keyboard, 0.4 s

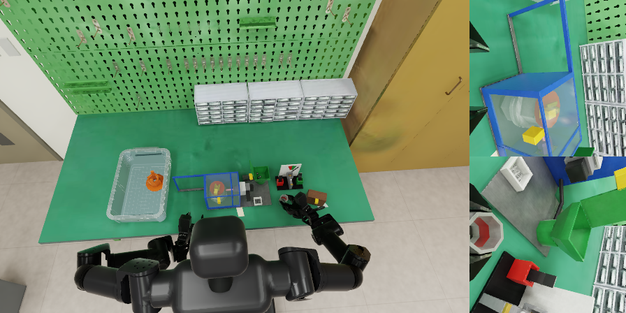R 254 1377 579, -55 49 68, 77 -1 63, 41. L -204 1274 452, 16 47 87, 98 0 -19, 59. Camera 1425, -1 85 53, 100 1 0

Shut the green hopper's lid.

R> a1 z21
